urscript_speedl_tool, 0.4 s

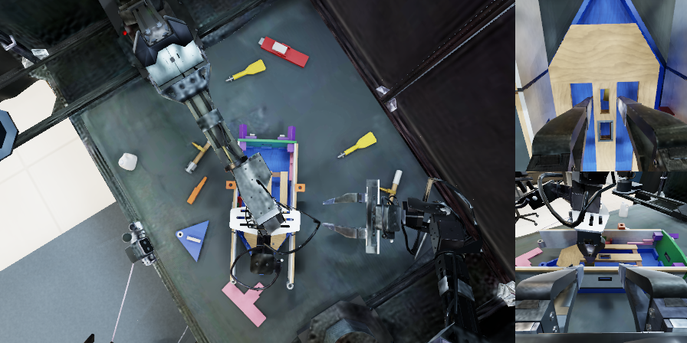R 152 707 -26, -95 31 4, 4 0 100, 39. L 17 799 -47, 1 99 -16, -100 2 3, 24. Camera 863, 0 100 9, 100 0 0

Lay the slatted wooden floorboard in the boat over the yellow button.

speedl(in_tool([0.000, 0.000, 0.000, 0.00, 0.00, 0.00]), a=5) # right
rq_move(97) # right
speedl(in_tool([-0.001, 0.000, 0.001, 0.00, 0.00, 0.00]), a=5) # left
rq_move(255) # left
